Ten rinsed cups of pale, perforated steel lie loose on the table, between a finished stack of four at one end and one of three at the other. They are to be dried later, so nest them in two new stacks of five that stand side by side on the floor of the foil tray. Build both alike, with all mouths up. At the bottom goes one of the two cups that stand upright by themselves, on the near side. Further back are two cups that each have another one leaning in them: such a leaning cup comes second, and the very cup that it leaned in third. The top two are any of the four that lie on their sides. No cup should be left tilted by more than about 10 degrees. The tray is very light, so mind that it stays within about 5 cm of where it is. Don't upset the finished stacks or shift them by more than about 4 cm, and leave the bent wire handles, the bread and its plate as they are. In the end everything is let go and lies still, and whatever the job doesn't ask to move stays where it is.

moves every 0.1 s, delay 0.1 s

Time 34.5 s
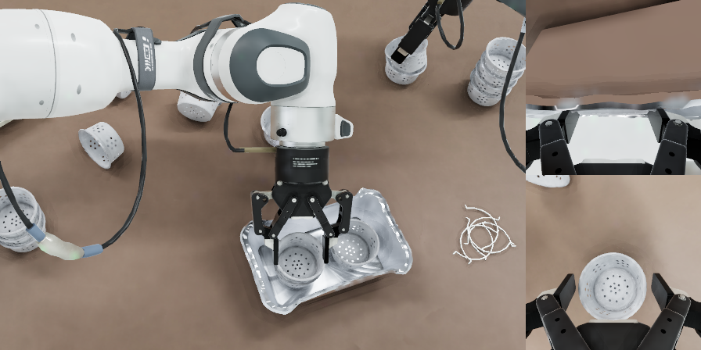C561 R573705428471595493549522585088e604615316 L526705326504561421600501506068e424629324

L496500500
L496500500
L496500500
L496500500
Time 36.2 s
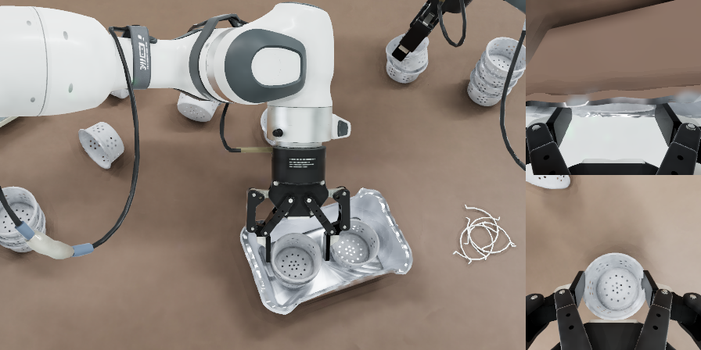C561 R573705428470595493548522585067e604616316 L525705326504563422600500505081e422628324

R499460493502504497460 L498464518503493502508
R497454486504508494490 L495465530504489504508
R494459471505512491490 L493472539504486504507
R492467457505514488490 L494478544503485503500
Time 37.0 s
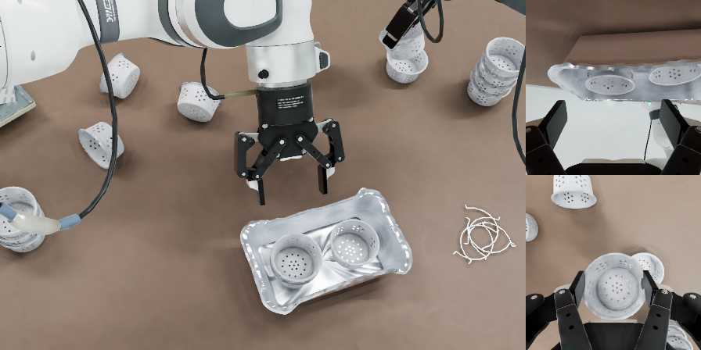C561 R565688419479598503562511577067e599599301 L523693346516572433597503526088e417621322

R505494437510516486490 L500494548502482501500
R506494438511516487490 L500494548502483501500
R505495439512516488490 L500496548501482500500e504505502
R504495440512515488490 L500497548500482500500e505507503
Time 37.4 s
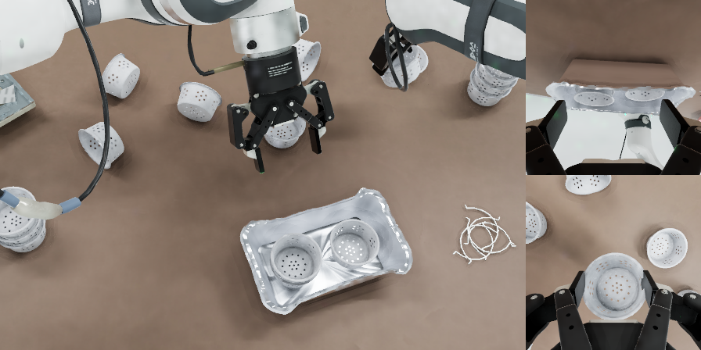C561 R561687404491599511573499568067e596588286 L522693360525576440591503541088e416622323

R504495440513515489490 L501499548500482499500
R502495441513515490490 L503499547500482499500
R501495442514515491490 L505501546499482498500
R500495443515514492490 L507504546498482498500
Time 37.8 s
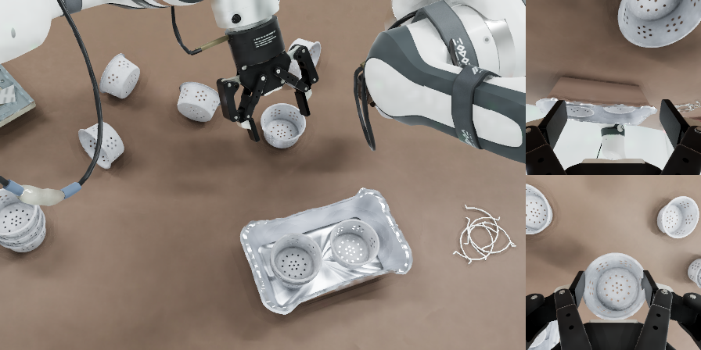C561 R558686390504598520581485556067e594582272 L519693375534579448583501556088e415623324

R499496444516514492490 L509516539497486497500
R499496444516513493490 L512526533496489496500
R499497444516513493490 L514524520495493496500
R499497446516513494490 L515517511495495497500
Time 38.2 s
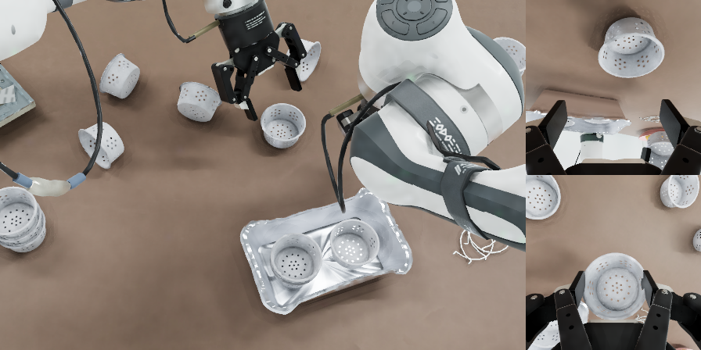C561 R554687375516594529586472542067e594580259 L518696386540580454576500565088e416626325

R499497447517512494490 L514508506496497497500
R500498448518512494490 L512501504497497498500
R501499448518512494490 L510499504497498498500
R502499449518512494490 L508499503497498498500
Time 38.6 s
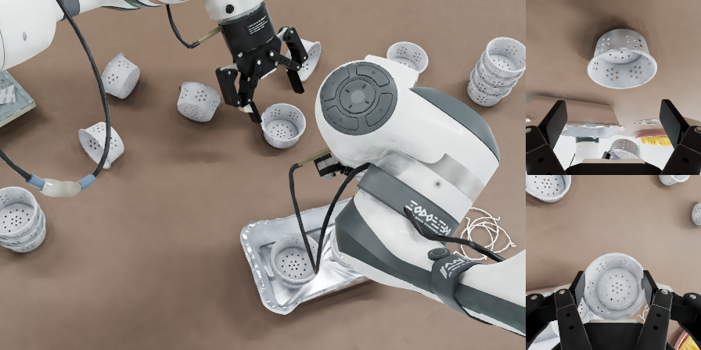C561 R549689361526589538589463528067e593579249 L520700388541579454575500567088e417630326

R506496463514509496490 L507500502497498498500
R507497469514507496490 L504502500497499499500
R508497474514507497490 L501501499
R508499475514507497490
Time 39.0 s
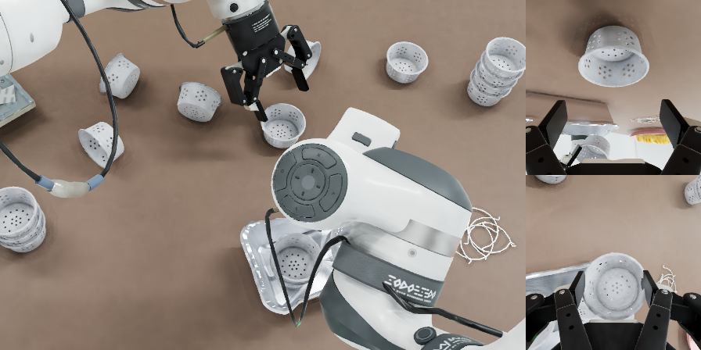C561 R547690348534583544589456514067e592579240 L522700388543577453573501568088e419632327

R507498480512505497490 L499498499
R508500486510502498490 L499498499
R509501492508501499490 L499499499
R510503496507501499490
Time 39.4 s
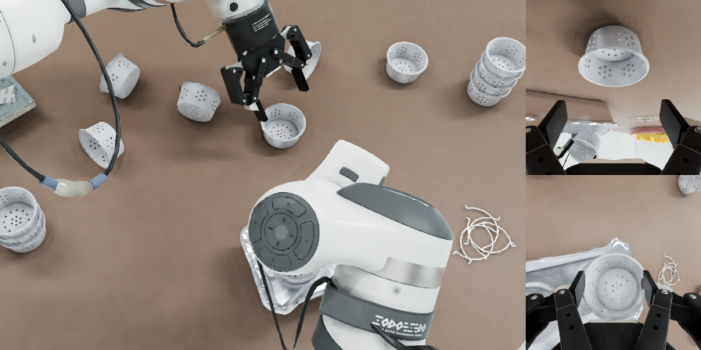C561 R545693343537581546588454509067e591579238 L522700389543577453573501568088e419633327

R509503497506500499490
R507504497506500500490
R506506497506500500490
R505507498506500500490
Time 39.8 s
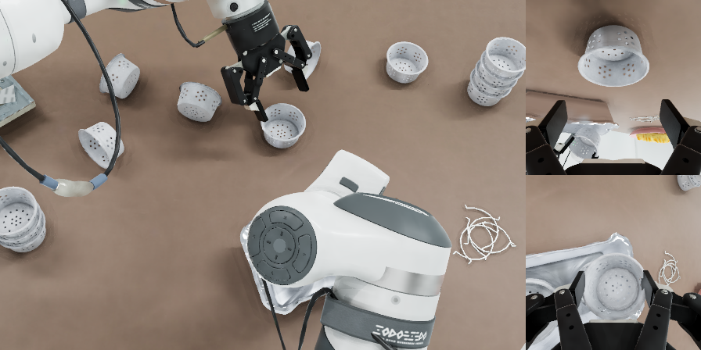C561 R546695341538580547588453508067e591579238 L522700389543577452573501568088e419633327

R504507499505499500490
R504505500504499501490
R504504502504499501490
R503502503504499501490
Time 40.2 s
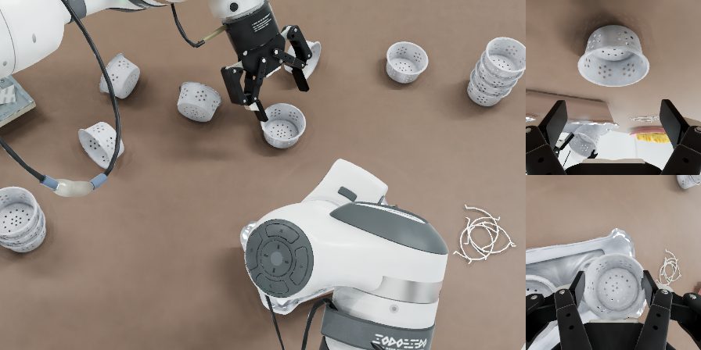C561 R547696340539579547588452508067e590580238 L522700389543577452573501568088e420633327

R503502503504499501490
R503502503504499501490
R503502503504499501490
R504502502504500501490
R503501501
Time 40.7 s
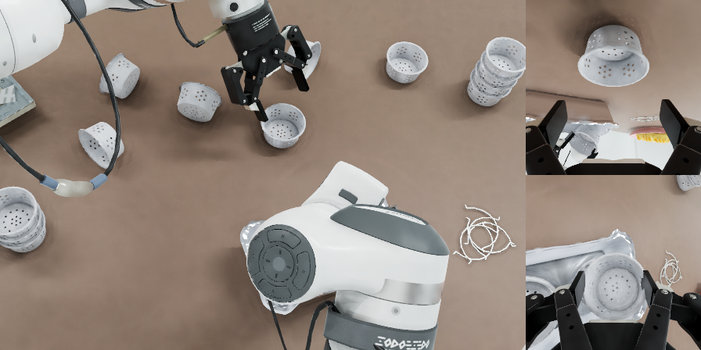C561 R547696341538578549588452507067e590580238 L522700389543577452573501568088e420633327

R502499501
R501497500
R501496501
R501496501
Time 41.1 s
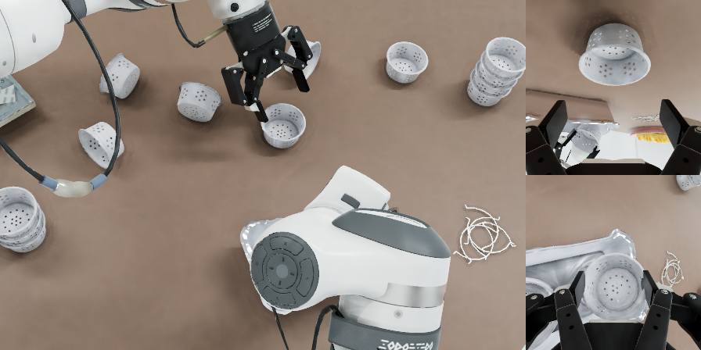C561 R547697341538578550588453506067e590580238 L522699388543577452574501568088e419633327

R501496501
R501496500
R501496500
R501497500
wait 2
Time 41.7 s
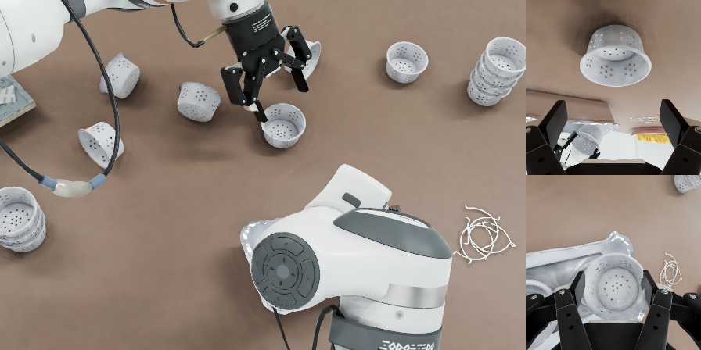C561 R547696341538577551588453506067e590580237 L522700388543577452573501568088e419633327

R501501499
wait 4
R498499498505502505490 L502504500
R497496497511504509490 L503508500
R498504498511504508490 L504511500
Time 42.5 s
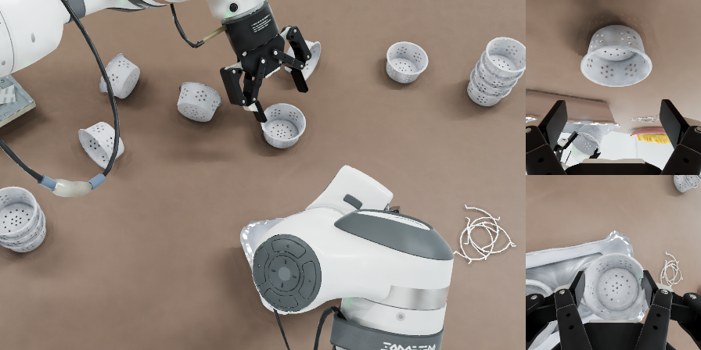C561 R547696341537577552589454504067e590580236 L522700388543577452573501568088e419633327

R501511498508502505490 L504514500
R500513500504501503490 L503515501
R496512502 L503516501
R492508504 L504515502
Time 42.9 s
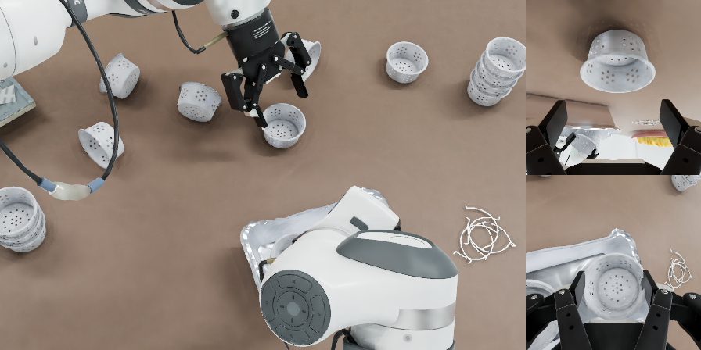C561 R547699340535574558591458499067e589580234 L522703387542577452573502568088e419633327

R487508504 L504515502
R484508504 L505515502
R481509505 L505516502
R484508506501507506490 L505516502
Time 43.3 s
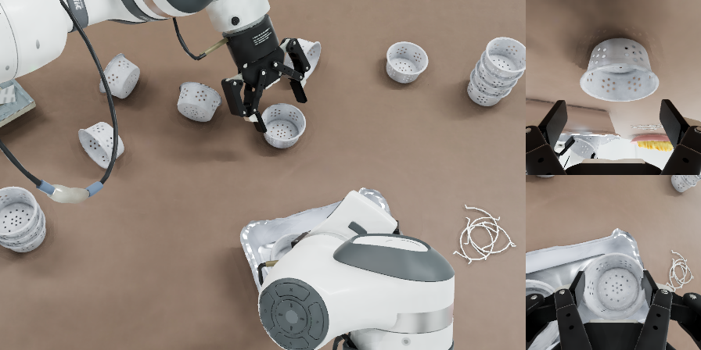C561 R546699340534573559591458499067e589580234 L522706387542577453573503569088e419633327

R488508507503513510490 L505515503
R492508507505517513490 L505514503501501497500
R495507506506518515490 L504513503501501497500
R495507506506519515490 L504510503501501497500
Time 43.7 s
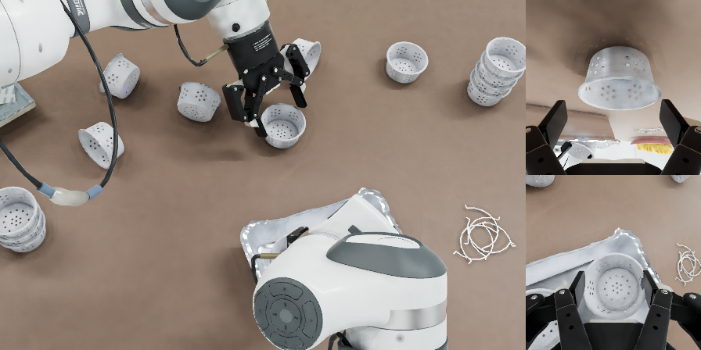C561 R546700340535573559593467486067e588580236 L522708386542577453572503569088e419634327

R495507505506519516490 L503508503501502498500
R495507504507519517490 L503506503501502498500
R495508503507519517490 L504505503501502498500
R497509502507519517490 L504505503501502498500
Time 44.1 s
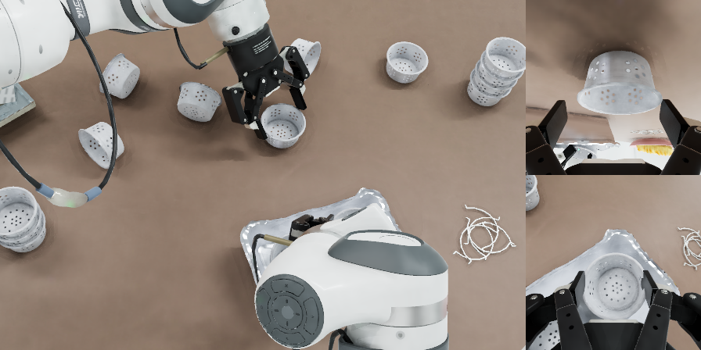C561 R546701341535573559592485463067e587580236 L522709386542577453572503569088e419634327

R498509501507519516490 L504505503501502498500
R498510501507519517490 L504504504
R498509501507519517490 L504503504
R499508500505513512490 L504502504
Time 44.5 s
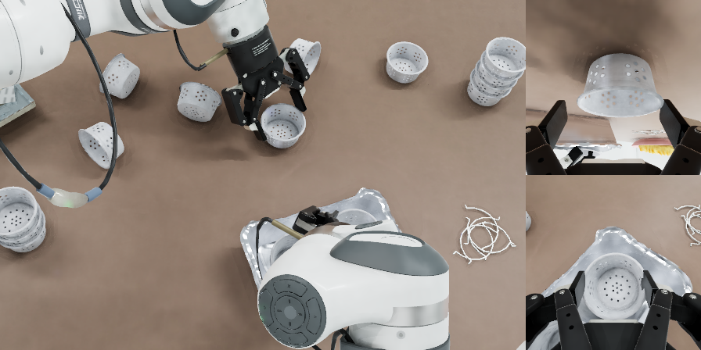C561 R547703341535573558584503445067e586581236 L522711386543577452573501568088e419635328

R501506498502508507490 L504500503
R502505497501503504490 L503499502
R501504498500502503490 L502499501
R500502499500501503490
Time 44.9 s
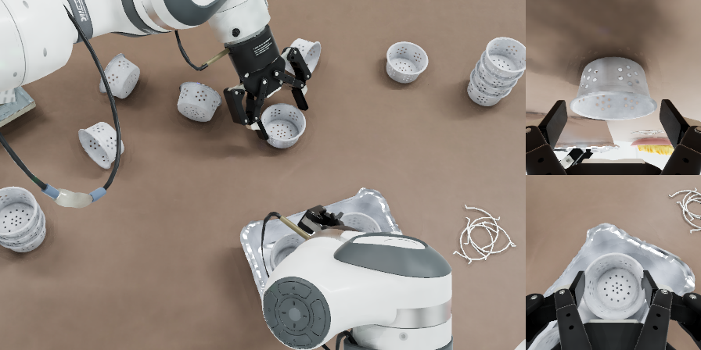C561 R548705339536574557580507441067e586581236 L524711387543577453573500568088e420636328

hold
R498499501 L498499498
R498499501 L498499498
R498499501 L498499498
R498499501 L498499498
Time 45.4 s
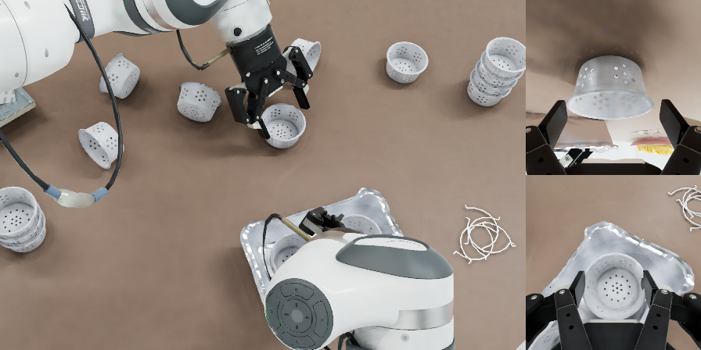C561 R548705339535574557580508441067e586581236 L524711388543577453574500568088e420636328

L498499498
L498499499
hold
hold
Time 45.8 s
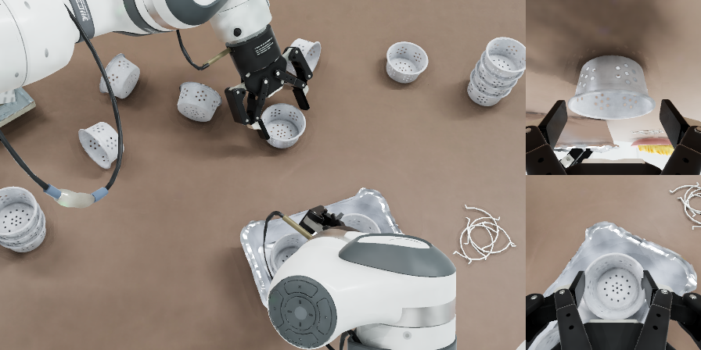C561 R548705340534575557580509440067e586581236 L524711387543577453574500567088e420636328

hold
R499499499501500500520 L499500500500499500460
R500499499500500500520 L499500500500499500460
R500496499500500500520 L499500500500499500460
R500493499500500499514 L500500499500500500460
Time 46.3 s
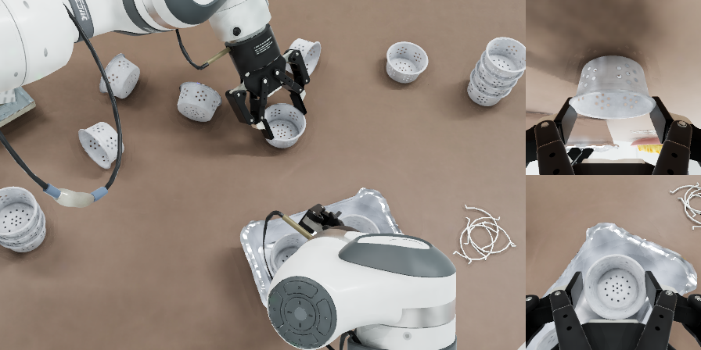C561 R548704340534574558580510440079e586581236 L523710388543577453573501568071e420636328

R502481502499500501500 L500490499500500500460
R503470504497501503500 L500479498500500500460
R507469517493501508500 L500470493499500503460
R510472528490502512500 L499465488498501505490
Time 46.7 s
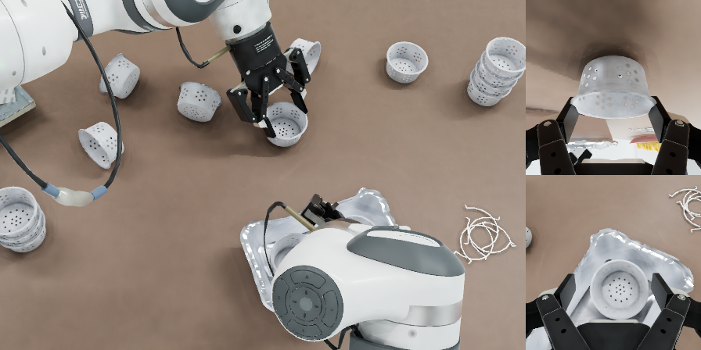C561 R548698342532576556578513439087e589581233 L524707387544576452573501568070e420635327

R513482537488502515500 L499466481497501507490
R514492542485503516500 L501470476497501508490
R512499544484503517500 L502476472497501509490
R508505545482503517500 L503481468498501509490
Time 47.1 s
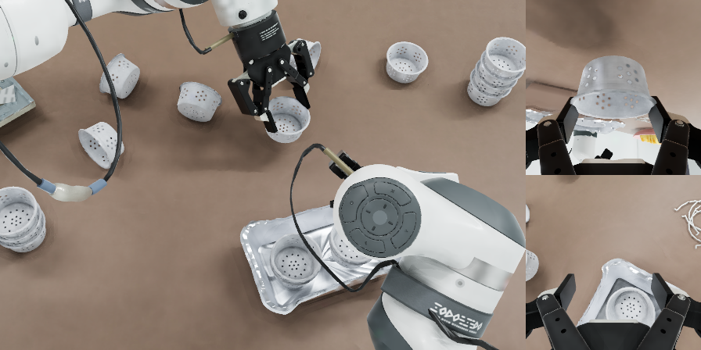C561 R554691351521584550574520435087e593580232 L523699382539577449573507568070e420631326

R505510547481502517500 L503484465498502509490
R503514548481502517500 L501486463497502510490
R503516550480502517500 L500487462497501510490
R504517551480502516500 L500488462497501510490
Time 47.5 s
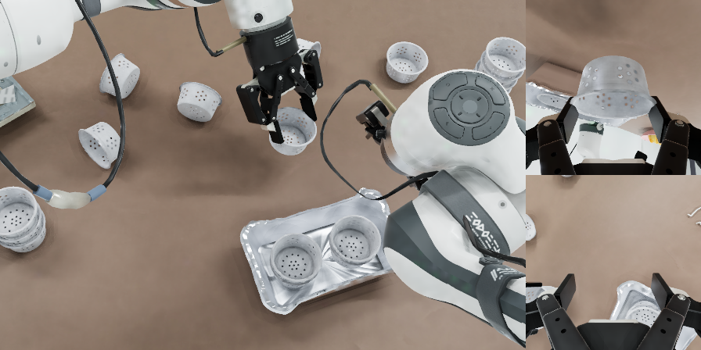C561 R558687363506592539566526430087e597579242 L525694373532578446573516566070e421626323

R505518551480502515500 L500488461497501509490
R505518551479502515500 L500489461497501509490
R505518551479502515500 L500489461497501509490
R505519552479502516500 L500490460497501509490
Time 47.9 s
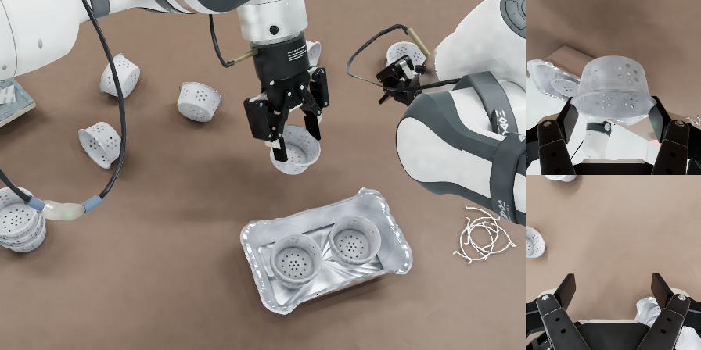C561 R562687377490596525558526423087e598579256 L525690363525579444572524565070e422621320

R506520553479502516500 L500490460497501508490
R507521554479502516500 L501490459497500508490
R508522555479502516500 L501491459496500508490
R508522556479501517500 L501491458496500508490
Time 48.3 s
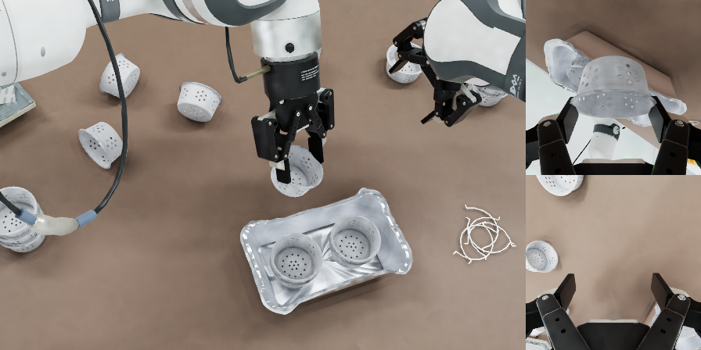C561 R566687389476596511550522416087e598582272 L525688352517579442570532564070e423617317

R508523556479501517500 L501492458495500508490e508480481
R508524557479501517500 L502492458495500507490e508480481
R508526557479501518500 L502494459496500508490
R508527556479501518500 L501495461496499508490
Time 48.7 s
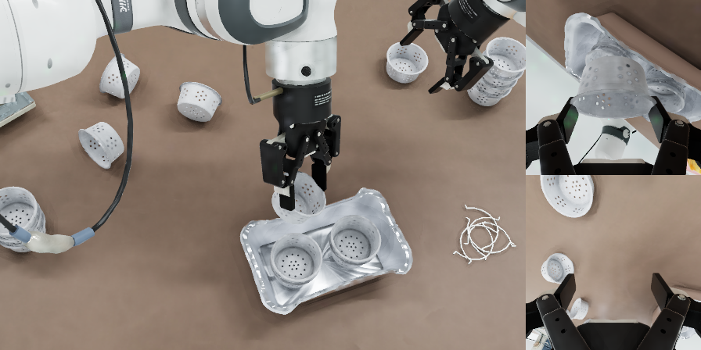C561 R570687403462592497543515411087e600591290 L526687341509578439568540561070e424614314

R505526543484500514500 L500496471497499505490
R504527540485500513500 L500498474497499504490
R502526534485501512500 L499500477497498503490
R501523531485501512500 L499501478497498502490
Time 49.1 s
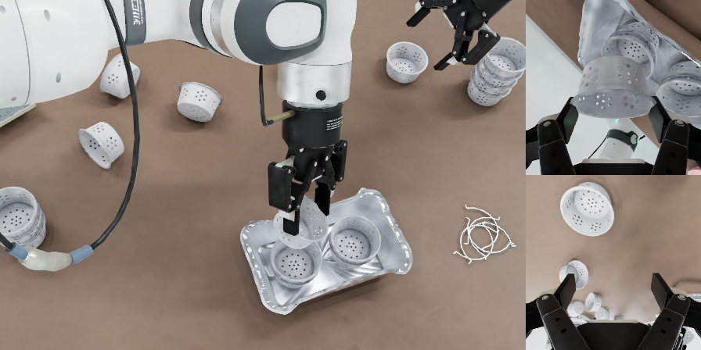C561 R574689415450585485540507409087e604607309 L526687332503578437566546560070e425611312

R501522526488501510500 L500501481498498501490
R501526522490500509500 L501504487
R500528516492500508500 L503506492
R499528512493500507500 L504507494
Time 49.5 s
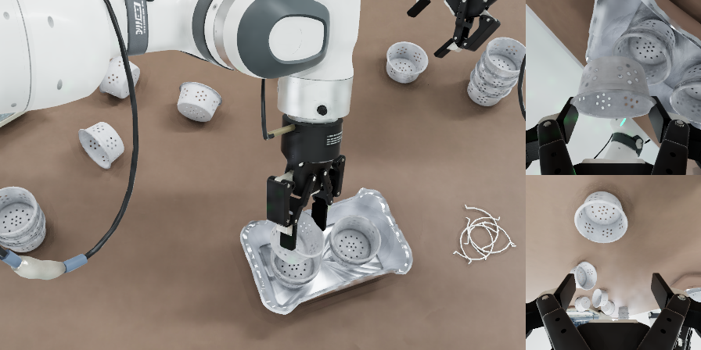C561 R575691421447582480539503408087e606619317 L525689328501577436565548559070e425610311

R499527509494500507500 L504507496
R499526507494501507500 L503507497
R500526506494501506500 L503507497
R500526505494501506500 L504507497
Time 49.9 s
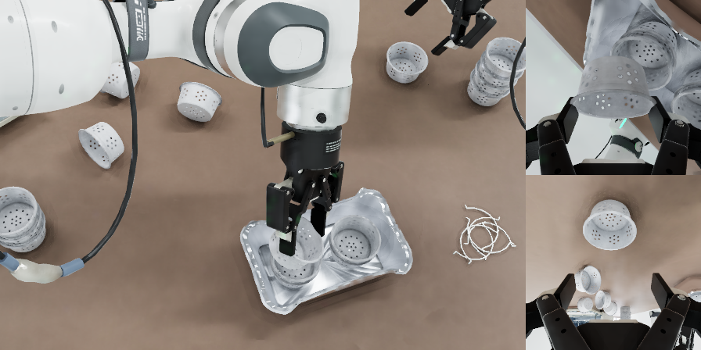C561 R575693424446581479539502408087e607626321 L525691327501577436565549559070e425610311

R500525503495500506500 L504506498
R500523501495500506500 L504504498
R500522499495500506500 L504502499
R500520498495500506500 L504500499
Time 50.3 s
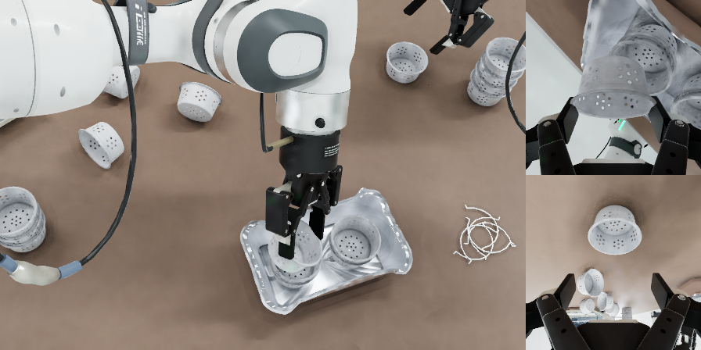C561 R575695426445581479539502408087e607631323 L525693327501577436564549559070e425610311

R500519497495500506500 L504500499
R500519496495500506500 L504500499
R500519497495500505500 L504500499
R500518498496500504500 L503499499
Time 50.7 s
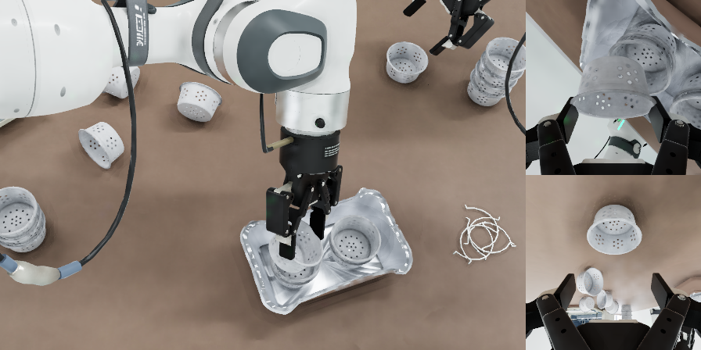C561 R575696426443579477539501408087e608633324 L525693327502576436564549560070e425610311

R499514499497500502500 L502499499
R498509500 L500498499
R497503500
R498498500
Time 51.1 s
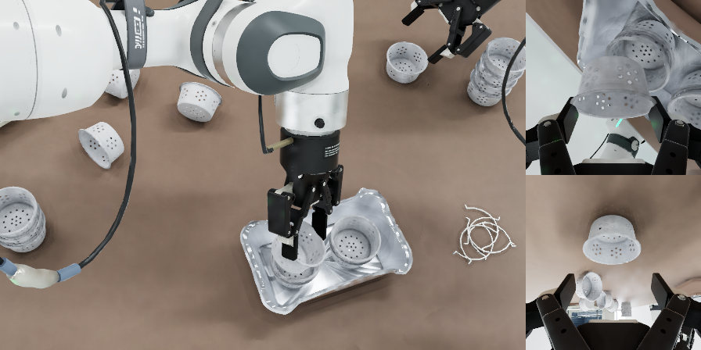C561 R576701426440576475539500408087e610639325 L526693327504577436564548560070e426609310

R499496499
R500498499e498491498
hold
R500501498e499491498
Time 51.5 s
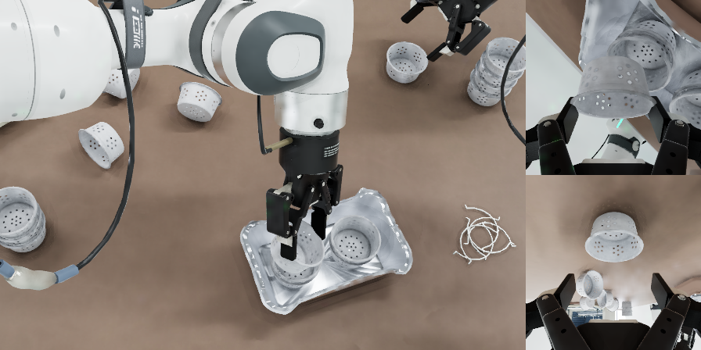C561 R575699426440576475539500408087e610639326 L526692327503577436564547560070e426608309

R501502498e499491498
R502502498e499491498
R502502498e499491498
R502502498e499491498
R502502498e499491498
R502502498e499491498
R502501498e499491498
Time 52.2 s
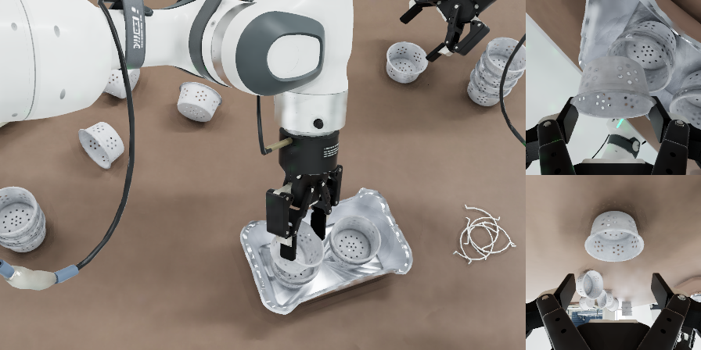C561 R575700426440576475539500408087e609639326 L526693326503577436564547560070e426608309

R502500499
hold
Re500492498
Re500492498
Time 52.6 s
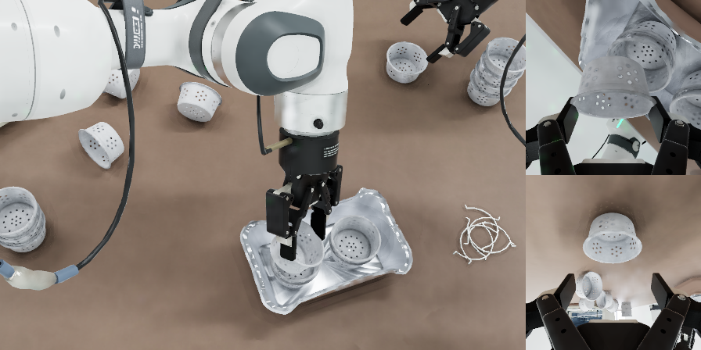C561 R575700425441576474539499408087e609639326 L526693326503577436564547560070e426608309

Re500493498
Re500494498
Re500495499
Re500495499
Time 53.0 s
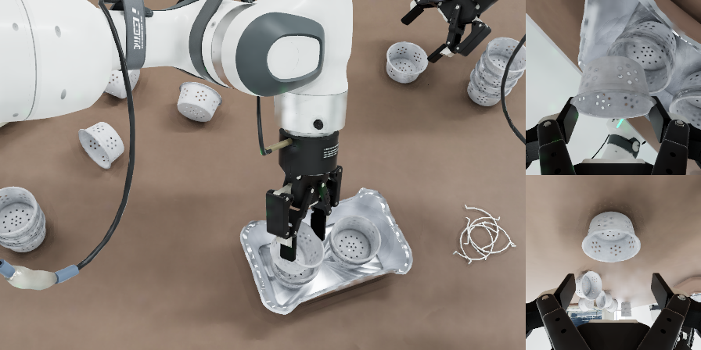C561 R575700425441577474539499408087e609638325 L526693326503577436564548560070e426609309

Re500495499
Re500495499
Re500495499
Re500495499
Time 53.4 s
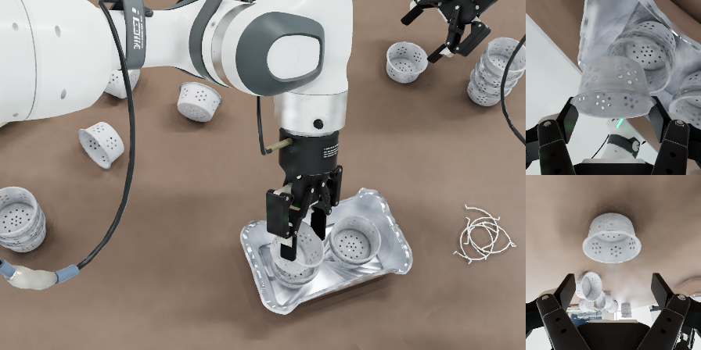C561 R575700425441577474539499408087e609638325 L526693327504577436564547560070e426609309

Re500495499
Re500495499
Re500495499
Re500495499
Re500495499
Re500495499
Re500495499
Re500495499
Re500495499
Re500495499
R498504499e500493498 L500506499502498503490
R497508499e499492498 L500513499505496506490
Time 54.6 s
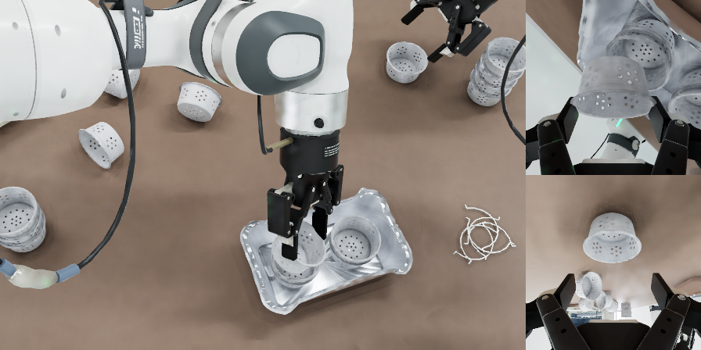C561 R575700425441577475539499408087e609638325 L526693327504577436564547560070e426609309

R498512499 L502515500505496506490
R498514499e499492498 L504516501505497505490
R498514499e499492498 L505515503505498504490
R498513499e498493498 L506515506505499504490
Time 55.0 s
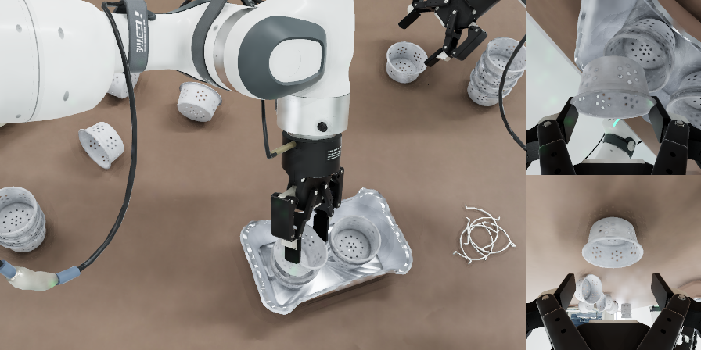C561 R575703425441576475539499408087e609638325 L527694326504577436561549562070e426609310

R499513499e498493498 L507514508505500504490
R499512499e498493498 L509513510505500503490
R499512499e498494498 L507511509505507498490
R498511500e498494498 L504510507506513493490
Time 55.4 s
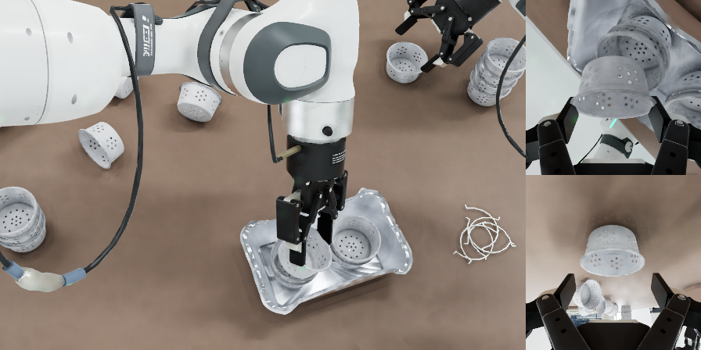C561 R574706425440576474539500408087e609638325 L529696326504577436561549563070e427611310

R498511500 L500510505506519488490
R498510500e498495499 L498510503506522486490
R498510500e498495499 L496510503506523484490
R499509500e498495499 L496510502506524484490
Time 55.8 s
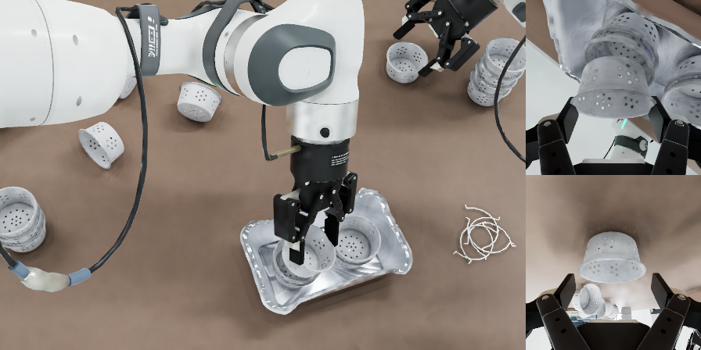C561 R574709425440576474539500408087e609638325 L530696326504577437576539552070e428612311

R499507500e498495499 L495511502505524483490
R499505501e498495499 L494512501505524483490
R499504501 L494512500505523483490
R499503501e498495499 L493513500506523484490
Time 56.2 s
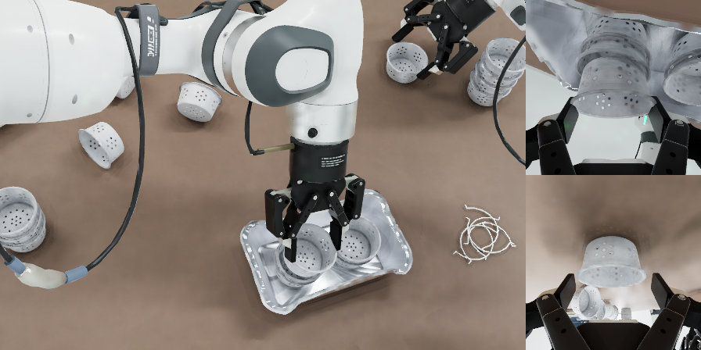C561 R574710424440576474539499408087e609638325 L529697326504577437592523533070e426613312

R500503501e498495499 L493513499506523484490
R500503501 L493513499506524484490
R500502500e498495499 L491512499505517489490
Re498495499 L490512499505511494490
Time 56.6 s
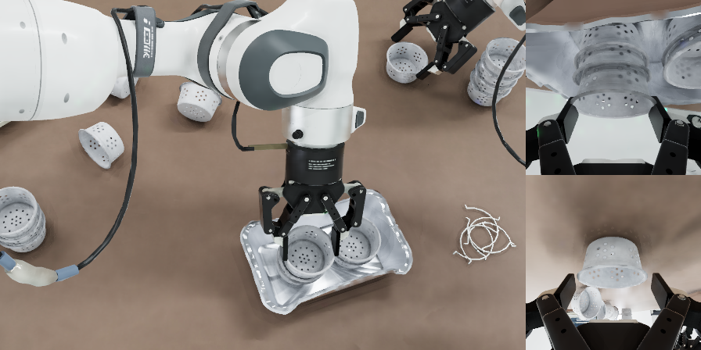C561 R574710425440576475539500408087e609638325 L528699326504577437599505512070e424613314

L488511500504506497490
L489510500504504499490
R502501500 L491509500504503500490e497491494
R502500500 L493509500505502501490e499491493
